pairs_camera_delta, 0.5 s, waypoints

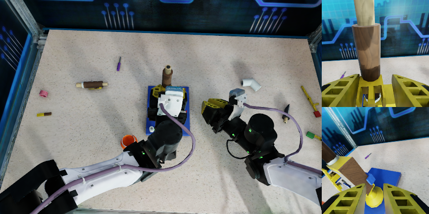R 143 -10 753, -61 -63 48, 76 -28 59, 22. L 21 -48 687, 7 -88 47, 100 9 2, 42. Camera 826, 1 -43 -90

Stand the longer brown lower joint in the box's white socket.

R: position x=+1 y=-1 z=+0 rotation rx=-0.1 ry=+0.2 rz=+0.5 grip=-1 | L: position x=-6 y=+14 z=-35 rotation rx=+2.9 ry=+2.0 rz=-2.5 grip=+1
